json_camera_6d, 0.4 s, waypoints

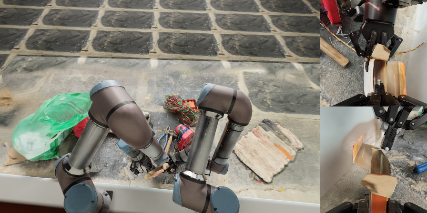R 20 420 1191, -73 59 36, -36 -77 53, 27. L -45 385 1123, 45 63 63, 26 58 -77, 2. Camera 1308, 2 -57 -82
{"right": {"position": [0.020, 0.420, 1.191], "rotation": [-0.587, -0.256, -0.768, -0.359, -0.768, 0.530], "gripper": 0.027}, "left": {"position": [-0.045, 0.385, 1.123], "rotation": [0.855, -0.510, -0.096, 0.263, 0.584, -0.768], "gripper": 0.002}}

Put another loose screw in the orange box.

{"right": {"position": [0.021, 0.421, 1.191], "rotation": [-0.587, -0.255, -0.768, -0.359, -0.768, 0.530], "gripper": 0.000}, "left": {"position": [-0.042, 0.392, 1.120], "rotation": [0.855, -0.510, -0.097, 0.262, 0.586, -0.767], "gripper": 0.014}}
